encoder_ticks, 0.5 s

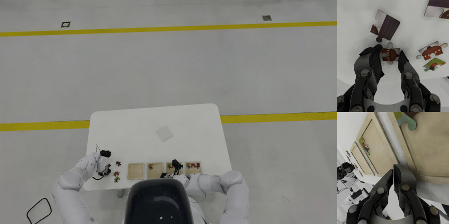R joints -40 -66 -26 -77 71 1 -18, 358 13 12, 41 55 -73, -44 -58 -69, 0. L joints 20 -55 44 -54 -22 -2 -36, 408 382 12, 0 2 -100, -26 -97 -2, 24. Camera 27 -28 1445, 50 -2 -87, -7 -100 -1
1591,1299,1757,1169,2853,2058,1842,0,2274,1425,2546,1431,1801,2028,1639,24

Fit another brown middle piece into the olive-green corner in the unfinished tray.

1591,1299,1757,1169,2853,2058,1842,0,2251,1424,2455,1308,1626,2324,1653,20
